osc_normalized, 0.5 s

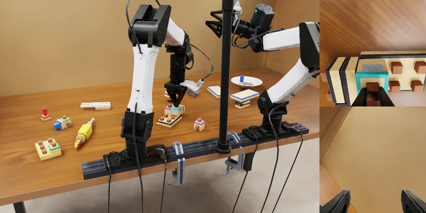R 280 -132 389, 64 72 25, 53 -66 54, 51. L 246 17 74, 1 0 -100, -63 77 0, 12. Camera -722 420 517, 87 -30 -40, -33 -95 -1

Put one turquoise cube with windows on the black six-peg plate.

[0.000, 0.000, 0.000, 0.000, 0.000, 0.000, -0.07, -0.037, 0.025, -0.093, 0.056, 0.055, 0.003, 0.99]
